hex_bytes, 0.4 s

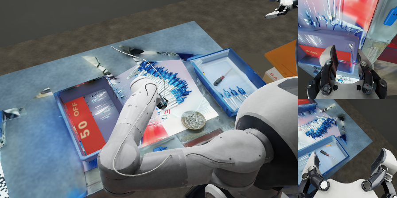R 518 612 1046, -87 38 32, 24 -24 94, 126. L -50 888 607, -14 98 17, 48 21 -85, 46. Camera 1017, 0 77 64, 100 0 0

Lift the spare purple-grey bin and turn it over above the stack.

8008008008008008000005C388C8107E67A6819A26
